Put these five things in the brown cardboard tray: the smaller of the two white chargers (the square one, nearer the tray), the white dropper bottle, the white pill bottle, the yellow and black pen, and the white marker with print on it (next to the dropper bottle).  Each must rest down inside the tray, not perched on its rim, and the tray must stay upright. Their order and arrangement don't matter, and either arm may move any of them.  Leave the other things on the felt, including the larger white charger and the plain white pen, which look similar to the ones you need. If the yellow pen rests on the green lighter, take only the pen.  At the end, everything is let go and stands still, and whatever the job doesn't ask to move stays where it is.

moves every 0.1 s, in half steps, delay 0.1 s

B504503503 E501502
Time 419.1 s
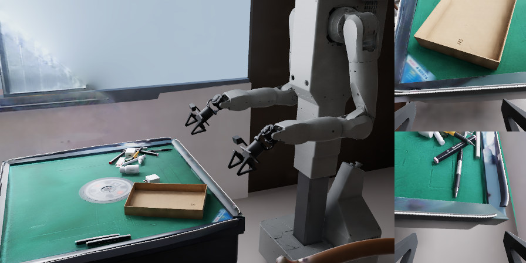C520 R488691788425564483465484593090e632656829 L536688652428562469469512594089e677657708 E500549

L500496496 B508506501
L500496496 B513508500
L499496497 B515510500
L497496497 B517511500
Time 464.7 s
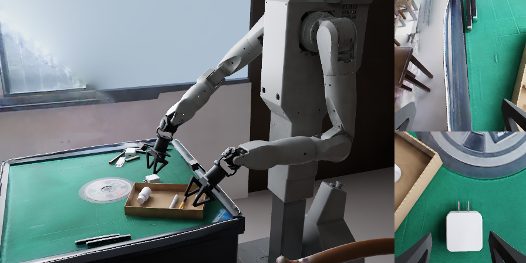C520 R449705686463591480450498587059e523627786 L492688590428562468469512594089e633657647 E500549

R501512498e489490502
R503508499e489488502
hold
R490494505
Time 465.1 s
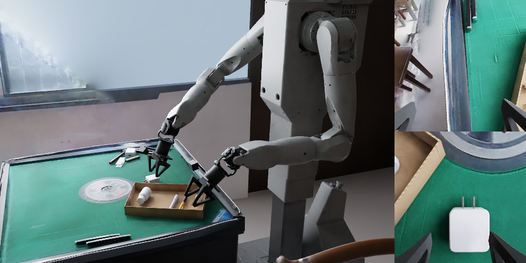C520 R451707684464591479448499586059e522627786 L492688590428562468469512594089e633657647 E500549

R492496503
R494498504
R496500505
hold
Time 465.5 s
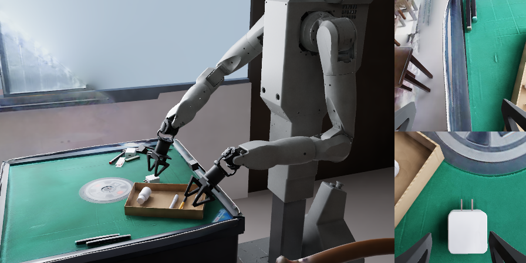C520 R450706685464591479449499586059e522627786 L492688590428562468469512594089e633657647 E500549

hold
hold
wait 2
R499514504500502500508
R496530511500504500508
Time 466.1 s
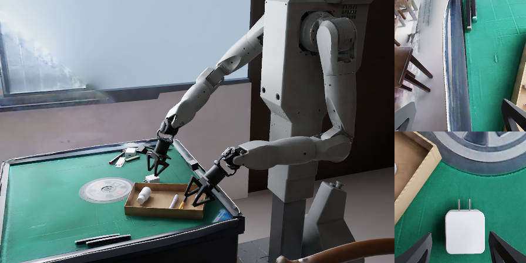C520 R449707685463591479450499586063e522627786 L492688590428562468469512594089e633657647 E500549

R498540510500504500505
R503540503
R511536493
R514530490
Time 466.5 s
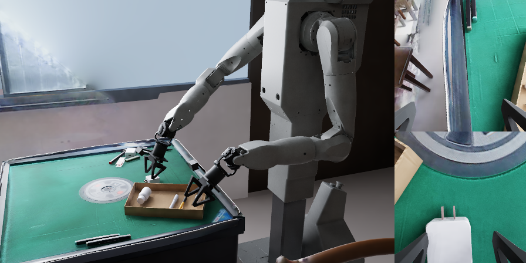C520 R446710687461590479452500588067e522627785 L492688590428562469469512594089e633657647 E500549

R516532497
R500500500500500500500 B500500500
R500500500
hold
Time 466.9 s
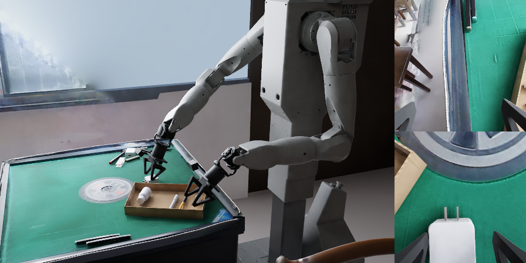C520 R445711687461590479453500588067e522627784 L492688590428562469469512594089e633657647 E500549

R504504500
R504504500
R514510497503494499511
R522516493503490497511
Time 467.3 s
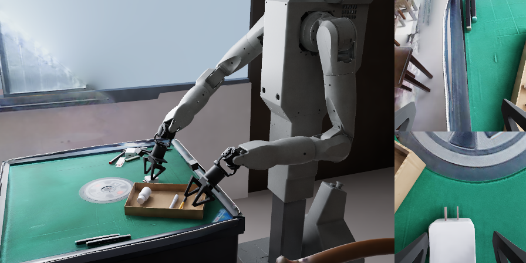C520 R445711687461590479452500588072e522627784 L492688590428562469469512594089e633657647 E500549

R518518492503492497506
R510518495
R503514497
R506514496
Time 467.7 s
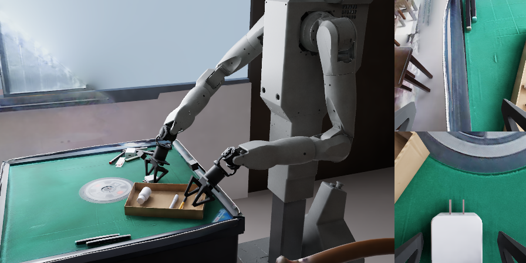C520 R448714687463591479449499586077e522628784 L492688590428562469469512594089e633657647 E500549

R505506493e491494496
R505504493e492492499
hold
R497496497
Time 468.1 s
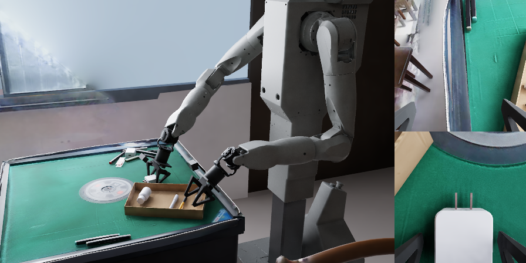C520 R450716686464591479448499586077e522627783 L492688590428562469469512594089e633657647 E500549

hold
hold
hold
R501498498500498500460
R498498499500498500460
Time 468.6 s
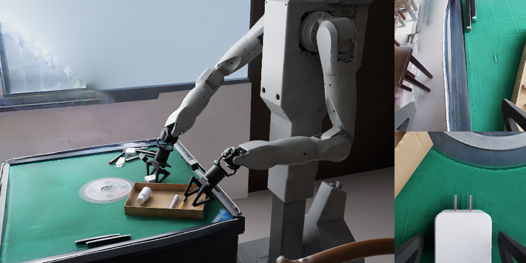C520 R449716686464591479448499586063e522627783 L492688590428562469469512594089e633657647 E500549

R498498499500500500472
R499498502500500500487
R502484501500500500487
R501466503500500500487
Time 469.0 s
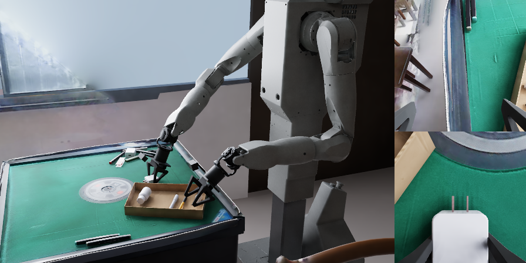C520 R449716685464591478448500586049e521626784 L492688590428562469469512594089e633657647 E500549

R503430493500490500490
R503404482500482500490
R505418448499464502490
R511446419497450503490e443450476
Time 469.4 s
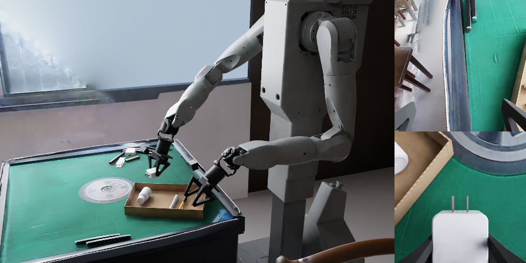C520 R451701681468591474437500578049e517622785 L492688590428562469469512594089e633657647 E500549

R520474407499444502490e439448458
R522482401499442502490
R517482397499440504490
R516480395499444504490
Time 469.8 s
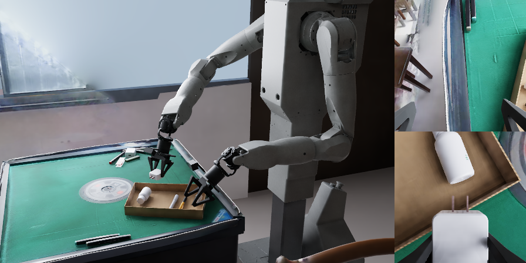C520 R459702665482591463411501546049e508614777 L492688591428562469469512594089e633657647 E500549

R514500394499454504490
R516522389497462503490e480490394
R516546423497478503490
R517560460500492500490
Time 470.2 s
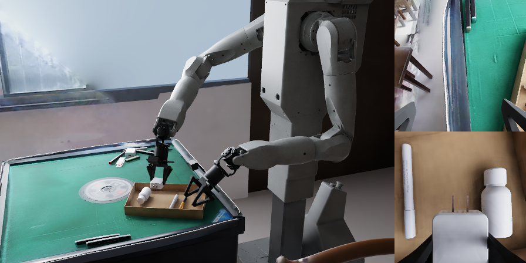C520 R460704646490590457402500521049e503611763 L492688590428562469469512594089e633657647 E500549

R511558493
R502548507e522530487
R499526502e519526494
R503520499
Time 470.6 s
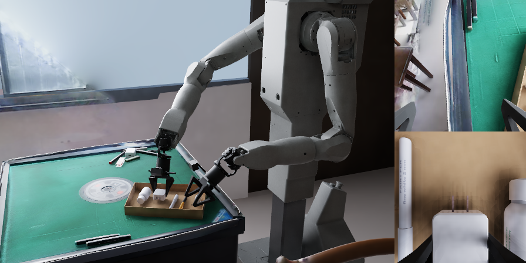C520 R461713645490591459402499521049e506615756 L493688590428562468469512594089e633657647 E500549

R510514495
R507502494
R504498495
R503498497
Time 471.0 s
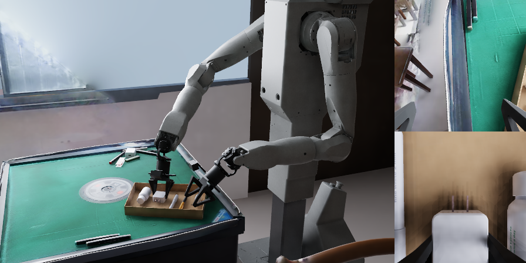C520 R462715646491591459402500522049e507617756 L493688590428562468469512594089e633657647 E500549

R501498496
R501498496
hold
R501500498500500500514
R501498498500500500512
R501478498500500500509
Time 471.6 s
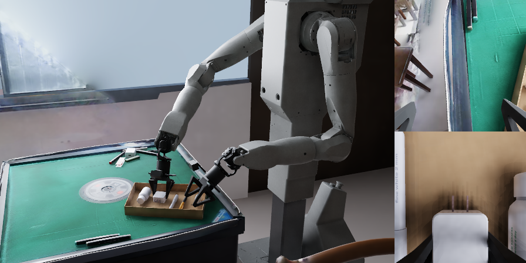C520 R462715646491591459402500521059e507616756 L493688590428562468469512594089e633657647 E500549

R501456498
R501420509
R492396527
R489410551
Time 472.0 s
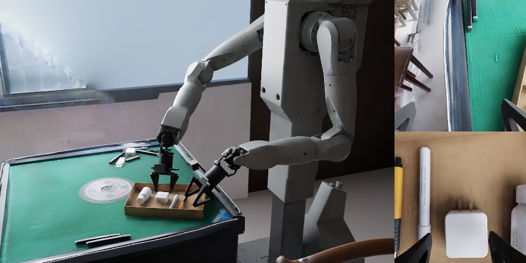C520 R466702644493591458402501519059e505613762 L493688590428562468469512594089e633657647 E500549

R493434564
R497468559
R502490546
R504500523
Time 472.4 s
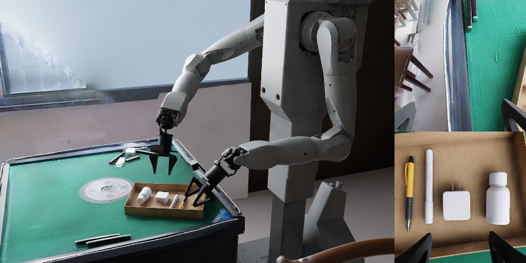C520 R463691654491590458402500521059e502608772 L493688590428562468469512594089e633657647 E500549

R503500508e495490507
R505502504e495490502
R502504505
R495496502
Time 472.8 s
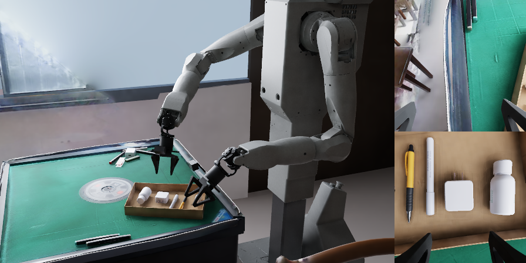C520 R465693655492591459402501520059e502607774 L493688590428562468469512594089e633657647 E500549

R496496500
hold
hold
hold
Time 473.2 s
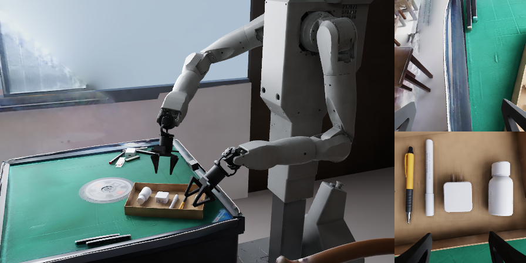C520 R465692655492591459402501521059e502607774 L493688590428562468469512594089e633657647 E500549

hold
hold
hold
hold
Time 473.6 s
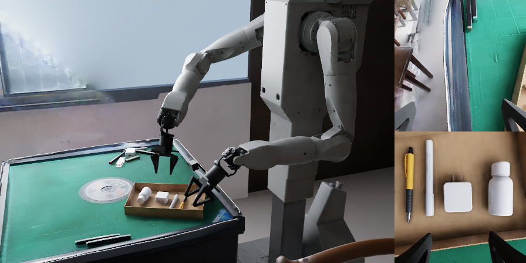C520 R465692655492591459402501521059e502607774 L493688590428562468469512594089e633657647 E500549

hold
hold
hold
hold
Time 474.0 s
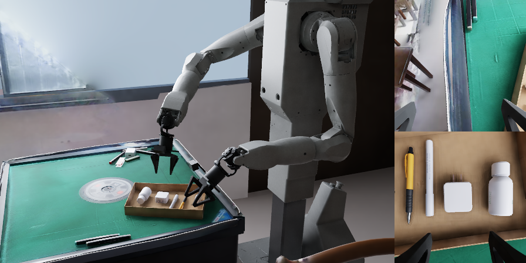C520 R465692655492591459402501521059e502607774 L493688590428562468469512594089e633657647 E500549

hold
hold
hold
hold
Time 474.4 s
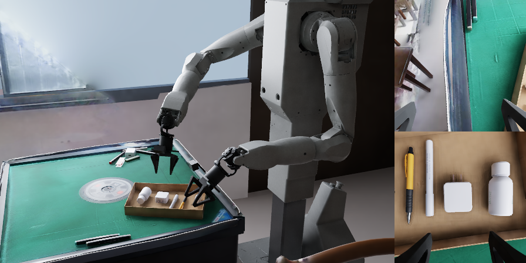C520 R465692655492591459402501521059e502607774 L493688590428562468469512594089e633657647 E500549

done
